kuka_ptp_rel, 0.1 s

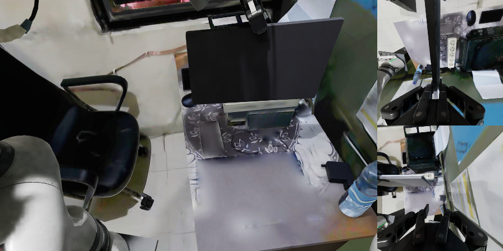R joints 4 -51 1 -139 1 103 -4, 340 -271 479, 26 3 -97, 14 -99 1, 45. L joints -54 -19 19 -126 -14 126 -128, 415 -48 424, 9 -42 -90, 99 15 2, 17. Camera -103 -2 704, 64 18 -75, 17 -98 -9

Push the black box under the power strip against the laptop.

R: PTP_REL {A1 0.72, A2 0.65, A3 0.25, A4 -1.33, A5 0.13, A6 1.94, A7 0.69}
R: GRIP(44.3)
L: PTP_REL {A1 0.26, A2 1.51, A3 0.07, A4 1.51, A5 -0.12, A6 0.21, A7 -0.90}
L: GRIP(0.0)
